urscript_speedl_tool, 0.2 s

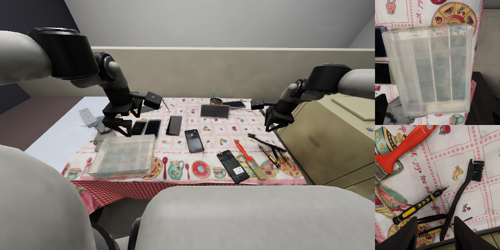R 342 360 355, -8 100 2, 32 0 95, 32. L -182 276 286, 0 100 0, -1 0 -100, 89. Base. Camera 508, 0 70 71, 100 0 0

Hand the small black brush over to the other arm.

speedl(in_tool([-0.081, 0.061, 0.114, -0.02, -0.15, 0.43]), a=5) # right
rq_move(164) # right
speedl(in_tool([0.000, 0.000, 0.000, 0.00, 0.00, 0.00]), a=5) # left
rq_move(3) # left
set_base([0.000, 0.000, 0.00])
